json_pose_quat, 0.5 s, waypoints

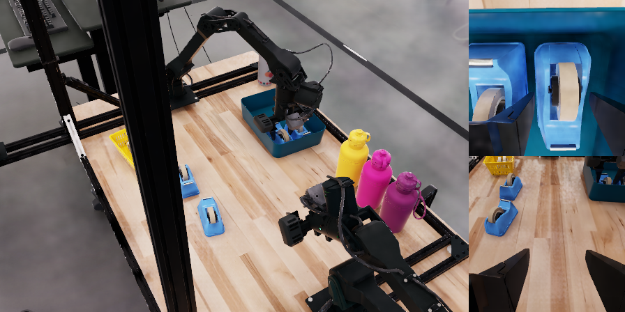R 5 -257 155, 1 83 -56, 100 0 1, 51. L 198 91 39, 1 0 -100, -100 6 -1, 53. Camera -449 -754 981, 35 62 -70, 87 -49 0
{"right": {"position": [0.005, -0.257, 0.155], "rotation": [0.330, -0.623, -0.624, -0.336], "gripper": 0.051}, "left": {"position": [0.198, 0.091, 0.039], "rotation": [0.001, -0.685, 0.729, -0.004], "gripper": 0.053}}

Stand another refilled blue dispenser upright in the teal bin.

{"right": {"gripper": 0.052}, "left": {"position": [0.153, 0.089, 0.123], "rotation": [0.001, -0.677, 0.736, -0.006], "gripper": 0.070}}
